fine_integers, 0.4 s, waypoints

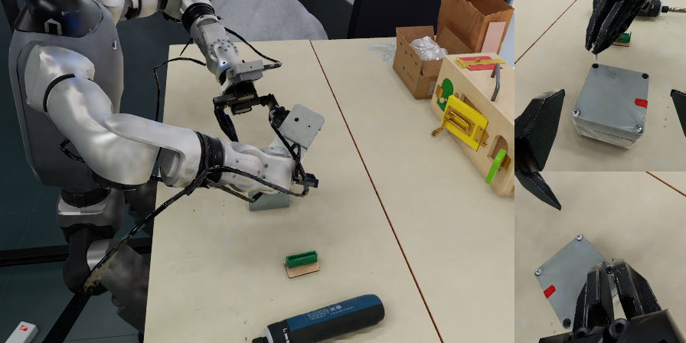R 324 -113 96, 28 77 -58, 94 -35 -1, 6. L 278 -43 111, 31 -87 -39, -94 -34 2, 78. Camera 224 -698 580, 6 76 -65, 100 -8 1
32378,-11323,9571,-19772,-13571,-10134,635,27827,-4258,11081,18026,-12420,11764,7829

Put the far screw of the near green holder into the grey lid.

32351,-11302,9037,-19743,-13582,-10153,240,27836,-4249,11060,18036,-12424,11764,7894
